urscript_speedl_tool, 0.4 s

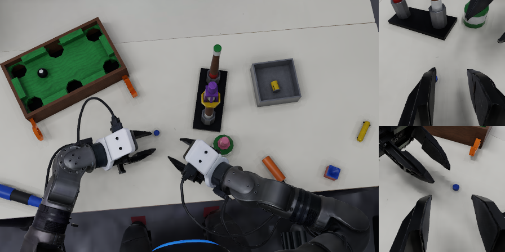R -22 868 184, -75 42 51, 55 -2 83, 37. L -88 886 205, 81 49 34, 34 9 -94, 32. Camera 946, 0 96 26, 100 0 0

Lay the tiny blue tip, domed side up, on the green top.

speedl(in_tool([-0.024, 0.019, 0.065, 0.04, -0.07, 0.02]), a=5) # right
rq_move(137) # right
speedl(in_tool([-0.045, -0.025, -0.037, -0.01, -0.11, 0.04]), a=5) # left
rq_move(153) # left
